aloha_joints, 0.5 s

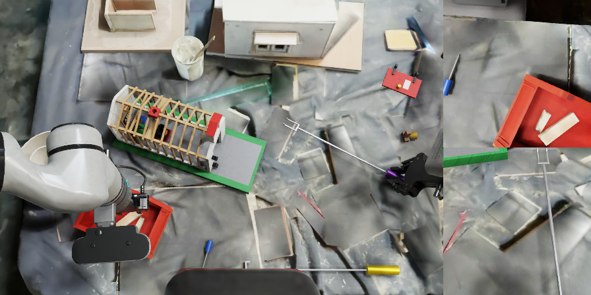R joints 12 68 -97 -74 -86 -76 110, 324 -351 38, 22 40 -89, 87 -49 0, 18. L joints 82 51 -8 118 72 57 -84, 241 177 122, 2 5 -100, -7 100 5, 32. Camera 108 2 853, 32 1 -95, 0 -100 -1
[1.435, 0.886, -0.139, 2.053, 1.260, 0.996, -1.458, 0.49, 0.201, 1.180, -1.685, -1.299, -1.508, -1.318, 1.927, 0.28]

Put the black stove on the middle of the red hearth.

[1.435, 0.886, -0.139, 2.053, 1.260, 0.996, -1.458, 0.50, 0.200, 1.231, -1.667, -1.267, -1.552, -1.322, 1.896, 0.00]
